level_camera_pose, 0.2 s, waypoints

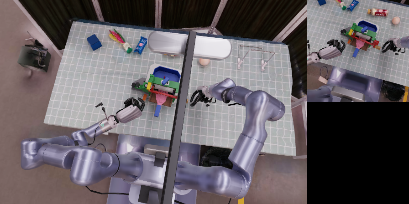R 199 1066 311, -81 49 -33, 15 72 68, 40, tips -30 92 116, -48 123 138, -41 79 80, -55 82 68, -71 77 58. L -82 961 302, 21 55 81, 96 -28 -6, 21, tips 9 101 119, 30 115 147, 33 77 94, 46 80 80, 63 78 73. Camera 1177, 0 96 28, 100 0 0
R550766328419549467515572568040t500500500i500500500m500500500r500500500l500500500 L479740326521555581596472494021t500500500i500500500m500500500r500500500l500500500

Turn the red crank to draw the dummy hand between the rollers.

R550766328419549467515572568046 L481742325521551583595470495020
